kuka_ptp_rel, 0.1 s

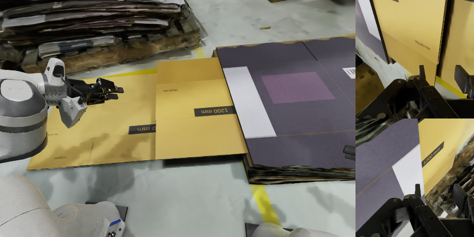R joints -14 -71 -57 -169 2 111 -29, 242 -403 289, 51 64 -58, -2 68 74, 48. L joints -34 -46 49 -169 -33 162 23, 421 281 249, 53 -57 -63, -9 70 -70, 45. Camera 72 -10 684, 51 10 -86, 11 -99 -5

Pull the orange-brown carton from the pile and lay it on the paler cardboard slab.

R: PTP_REL {A1 0.93, A2 2.17, A3 -4.87, A4 0.47, A5 0.13, A6 0.01, A7 -1.76}
R: GRIP(48.5)
L: PTP_REL {A1 -5.89, A2 -2.24, A3 6.60, A4 0.99, A5 -2.31, A6 2.47, A7 4.24}
L: GRIP(45.3)
